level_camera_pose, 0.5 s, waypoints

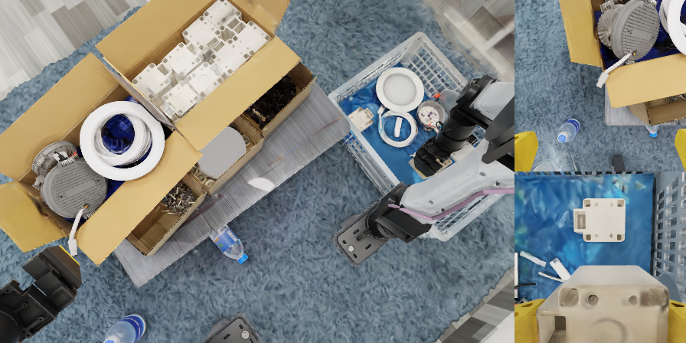R 450 804 179, 19 94 -29, -81 -2 -59, 74. L -299 436 -66, -29 88 36, 80 2 60, 94. Camera 996, 0 98 18, 100 0 0
R613701295519594471419498441074 L425609234471588536580502560094

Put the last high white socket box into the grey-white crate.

R613722295519594472419499442033 L425609233
